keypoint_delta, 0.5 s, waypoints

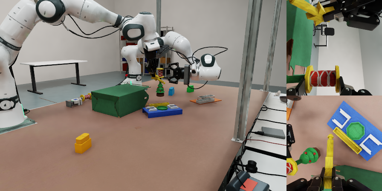R 64 166 1213, 15 94 32, -50 35 -79, 15. L 135 173 1331, -98 0 21, 0 -100 0, 60. Camera 397, 0 24 97, 100 0 0

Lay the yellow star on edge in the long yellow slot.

R518532511464520452497502467 L500500500500540500500460500
